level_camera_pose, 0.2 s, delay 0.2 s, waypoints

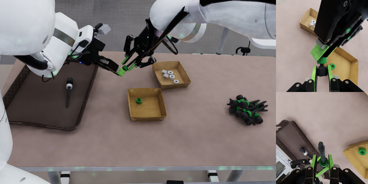R 10 596 798, -52 85 -3, 72 42 -55, 30. L -23 612 771, 79 61 12, 48 -47 -75, 25. Camera 709, 5 67 74, 100 -8 0
R502649450448585497572542445030 L494653443579561512548453425025

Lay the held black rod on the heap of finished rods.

R504649452457589512572542445000 L494653443579561512548453425000
